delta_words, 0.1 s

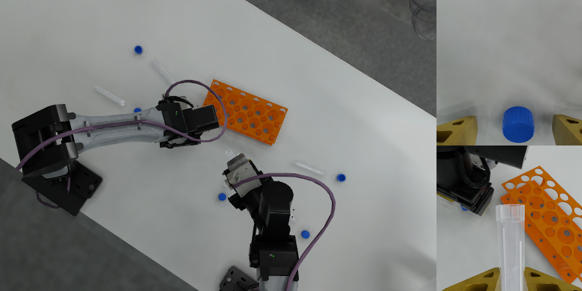R 48 804 23, -35 62 71, 83 -14 53, 13. L -103 956 111, -2 100 -1, 99 2 12, 52. Camera 971, 0 100 9, 100 0 0

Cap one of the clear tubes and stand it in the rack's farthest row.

R tipaway 0 close 13 L right 2 down 2 tipaway 0 open 1
